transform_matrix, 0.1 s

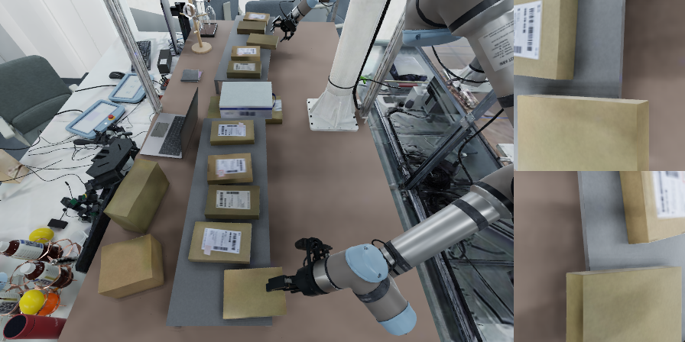R 311 -589 156, 66 -11 -75, 74 -12 67, 87. L 317 932 149, 56 5 -82, -82 -7 -57, 88. Camera 376 1055 918, 2 -58 -81, -100 -3 0
right matrix: 0.166 0.736 0.656 0.311 0.986 -0.125 -0.109 -0.589 0.002 0.665 -0.746 0.156; gripper: 0.087
left matrix: 0.090 -0.821 0.564 0.317 -0.996 -0.075 0.050 0.932 0.001 -0.566 -0.825 0.149; gripper: 0.088

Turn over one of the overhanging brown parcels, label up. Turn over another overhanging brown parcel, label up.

right matrix: 0.165 0.725 0.669 0.309 0.986 -0.125 -0.108 -0.587 0.005 0.678 -0.735 0.135
left matrix: 0.090 -0.815 0.573 0.316 -0.996 -0.075 0.048 0.932 0.004 -0.575 -0.818 0.130
